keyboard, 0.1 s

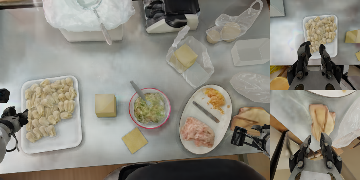R 487 942 111, 9 93 35, 23 -36 90, 31. L -406 813 166, -4 82 57, 100 0 7, 29. Camera 1005, 0 95 30, 100 0 0

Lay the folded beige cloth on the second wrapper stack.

R> d1 f7 w1 x1
